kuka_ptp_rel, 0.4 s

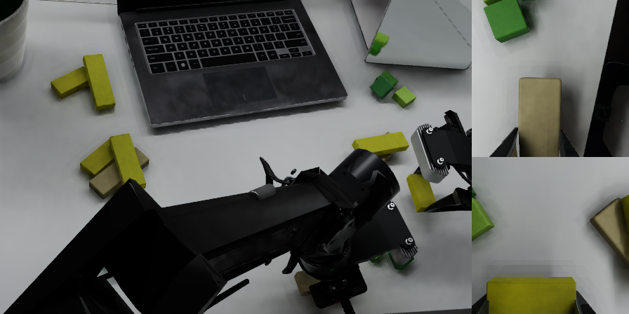R joints 1 118 89 -61 -25 -94, 389 -232 39, -3 42 -91, 100 6 -1, 55. L joints -52 112 79 -33 7 24, 261 -65 39, 10 -39 -91, -97 -25 0, 28. Camera -8 200 708, 54 -19 -82, -7 -98 19

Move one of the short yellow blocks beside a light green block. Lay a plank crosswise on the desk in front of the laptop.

R: PTP_REL {A1 -0.01, A2 0.14, A3 0.01, A4 -0.02, A5 -0.03, A6 -0.01}
R: GRIP(44.3)
L: PTP_REL {A1 0.19, A2 -0.05, A3 0.00, A4 -0.07, A5 0.04, A6 0.16}
L: GRIP(17.0)
